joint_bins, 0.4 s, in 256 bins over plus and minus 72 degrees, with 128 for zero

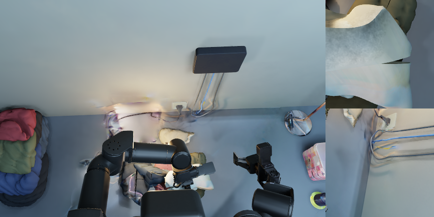R joints 23 -13 -28 -152 0 71 42, 350 -333 223, 77 21 -60, 26 -96 1, 107. L joints -68 3 -101 -88 110 68 48, 252 -86 45, 5 -5 -100, -96 -26 -4, 101. Camera 42 19 1328, 41 0 -91, 0 -100 0

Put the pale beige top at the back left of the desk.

128 128 128 128 128 128 128 255 128 128 128 128 128 128 127 144
